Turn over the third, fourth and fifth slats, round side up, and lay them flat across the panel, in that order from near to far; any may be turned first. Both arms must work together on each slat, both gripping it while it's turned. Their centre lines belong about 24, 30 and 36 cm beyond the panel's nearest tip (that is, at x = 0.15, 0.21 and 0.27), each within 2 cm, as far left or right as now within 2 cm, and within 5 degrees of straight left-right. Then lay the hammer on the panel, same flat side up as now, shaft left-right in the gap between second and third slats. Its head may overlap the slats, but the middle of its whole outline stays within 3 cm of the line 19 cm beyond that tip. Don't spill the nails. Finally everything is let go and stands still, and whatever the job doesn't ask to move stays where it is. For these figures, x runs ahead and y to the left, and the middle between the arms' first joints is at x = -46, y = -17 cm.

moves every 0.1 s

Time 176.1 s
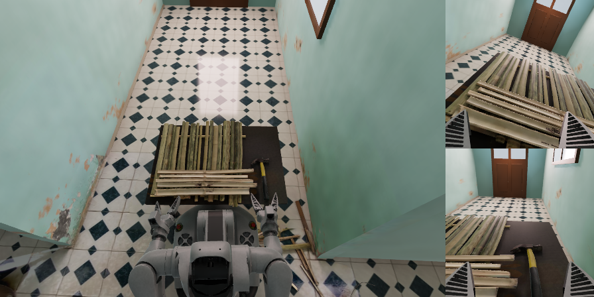C557 R560809373496532595600498505119e540767209 L432806371497536593594469515119e446765205

R497504513497495497460 L505503514498506504476
R494508526494490494460 L510507528496512507476
R492502526496491495460 L511501527497510506491e458546533
R490500528497490495460 L513499529498511506500e454543542
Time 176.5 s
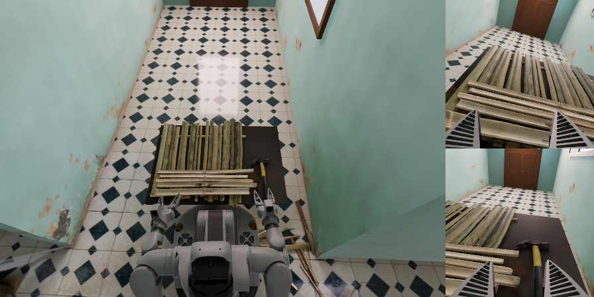C557 R559813380488539591598492516054e549783221 L435809378505541591597476505093e433781216

R488505532494487493460 L513504532496514509500
R491503525496491494482 L510503525497511507500
R490501526497490494500 L510502526497511507500
R486509529494487493500 L512509530495514508500
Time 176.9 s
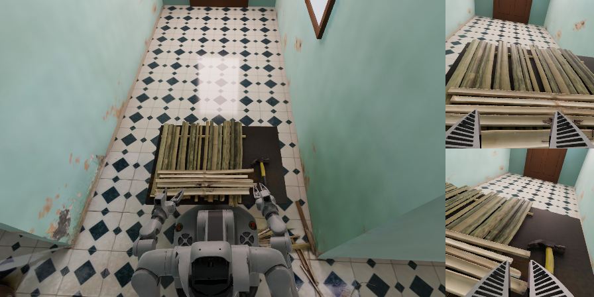C557 R554817389478548585594486532024e564797241 L440813388516548586598486490093e417794236

R493503523496492494500 L507504523497510506500e462510546
R492503523496491494500 L505504523498510507500e460501545
R485511527493487493500e546501561 L507511527495514510500
R492505521496491494500 L505507520497510507500
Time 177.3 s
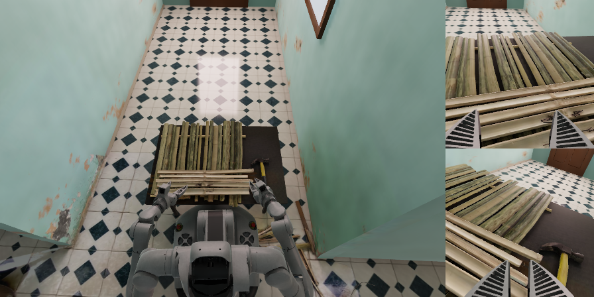C557 R550820398471556577586481547024e580800264 L444817396524555580596495474093e400795257

R495504521497491493500 L503505522497509507500
R488513524493488492500 L509511525495514509500
R491513529492486490500 L503512531495516512500
R495509531493486490500 L503512530495516512500
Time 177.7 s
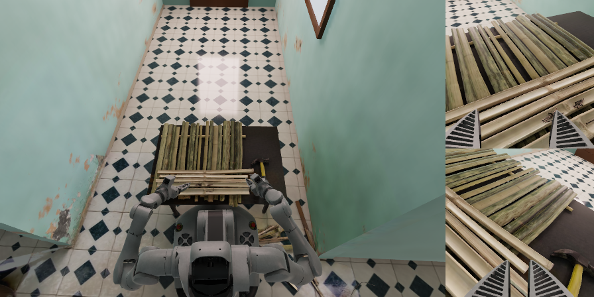C557 R545826406464568564574479564024e592795284 L449824404533564569589503455093e386786276

R498509530494486490500 L502509530495515511500
R499507530494486490500 L501507531496515511500e470445558
R503506529494486490500e527458551 L499505531496515511500e476440556
R507502531495487491500e522457549 L493503533497514512500
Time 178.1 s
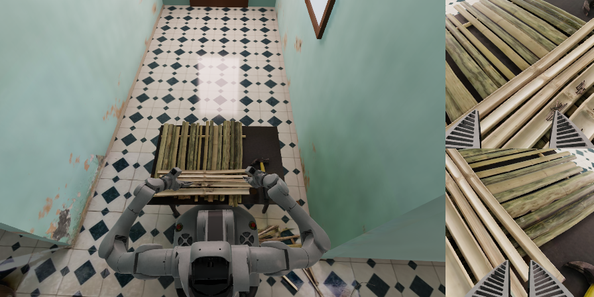C557 R543834414461580547555479581024e601782304 L453833410538576553575509434093e375767299

R512500531495487490500 L495499532498514512500
R511498530495487491500 L496496533498515511500
R513493532496487491500 L498494532498515510500
R511495529495486492500 L498492534499514510500
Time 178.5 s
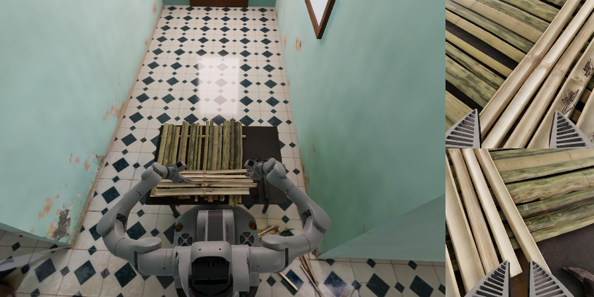C557 R547840421465589529535484592024e602770320 L452839416536586538556513418093e377752319

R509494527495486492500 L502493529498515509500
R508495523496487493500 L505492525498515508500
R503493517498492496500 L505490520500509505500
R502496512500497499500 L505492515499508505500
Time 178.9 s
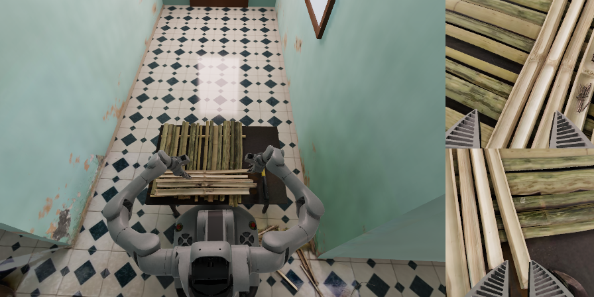C557 R550839429469593519520487597024e598765331 L451840422532591527540514409093e384744332

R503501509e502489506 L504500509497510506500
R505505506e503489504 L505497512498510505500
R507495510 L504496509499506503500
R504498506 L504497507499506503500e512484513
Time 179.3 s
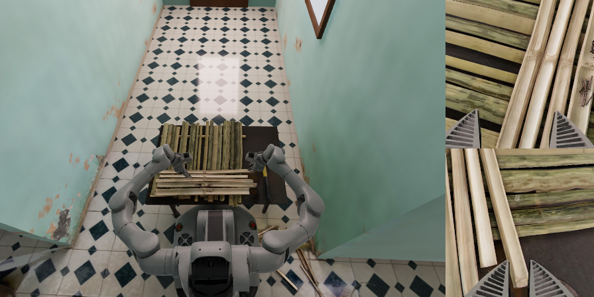C557 R552840431469593519520486597024e598762332 L452842423528594520528512405093e390740339

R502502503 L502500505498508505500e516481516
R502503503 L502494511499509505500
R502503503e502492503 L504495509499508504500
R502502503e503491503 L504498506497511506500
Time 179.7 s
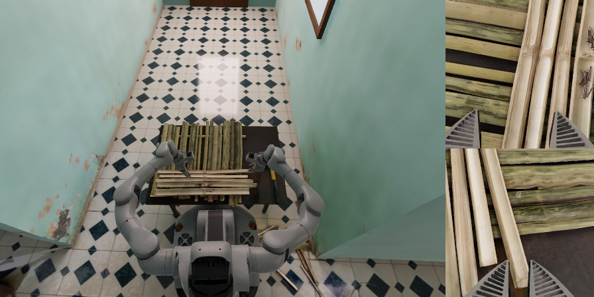C557 R552842431469593518519487597024e598761333 L451842424523597513516509402093e397735345

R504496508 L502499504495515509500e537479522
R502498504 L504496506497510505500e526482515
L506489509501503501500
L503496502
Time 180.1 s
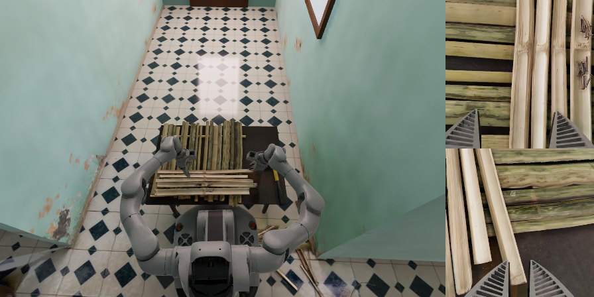C557 R553842433469593519520487597024e598760333 L451842425518598507504507400093e405730350

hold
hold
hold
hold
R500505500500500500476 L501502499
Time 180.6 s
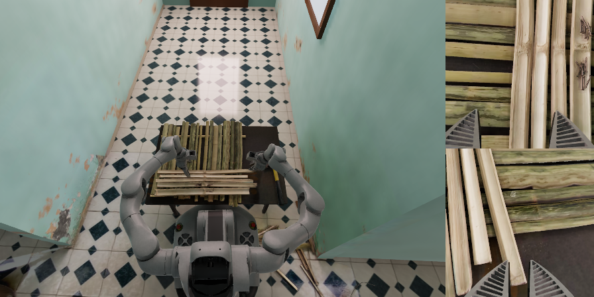C557 R553842433469593519520486597014e598760333 L451842425517598507504507400093e405730350

R500511500500500500476 L500504498500501500500
R499513499499500500495 L500505498
R499513497 L500506499500502500500e502492501
R499511498 L500505499e503489502
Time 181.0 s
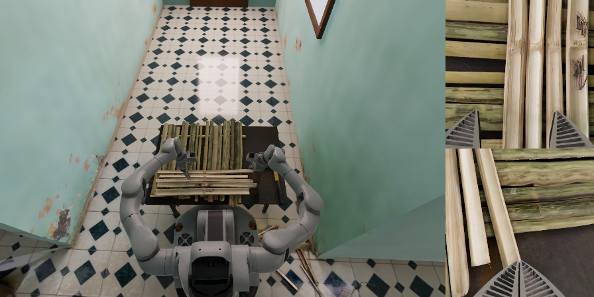C557 R553845433469593519519486597000e597761333 L451845423517598506503505400093e405729351

R500512498 L500496505
R500508498 L500496504
R500507498e502497500
R500507499e502497500
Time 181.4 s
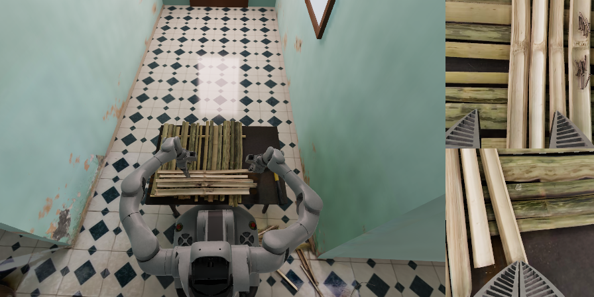C557 R552849432469593518519487597000e597762333 L451844424517598507503506400093e406727351

R502502504 Le503490501
R502504502 Le504488502
R500504500 L500494506
R500506499
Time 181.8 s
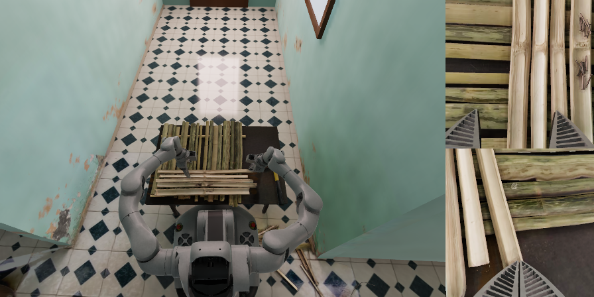C557 R553849433469593519519486597000e597762333 L451843425518598507502507400093e406725351

R500508498 L500503498
R500506497 L500503498
R500505497 Le503493501
R500504497 Le502493501
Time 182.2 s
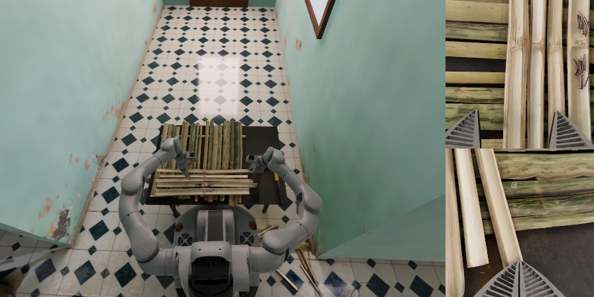C557 R553850434469593519520486597000e597762333 L451844424517598506502506400093e407725352

R500504497 L500496503
R500504497 L500500500
R500504497
R500502498
